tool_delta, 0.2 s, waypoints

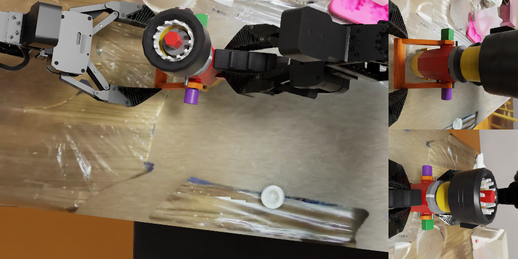R -164 831 162, -86 50 9, 11 1 99, 26. L -262 871 175, 80 59 -9, -12 1 -99, 78. Camera 901, -25 96 9, 97 25 0

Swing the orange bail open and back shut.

R500500500500500500474 L495499506501503499459
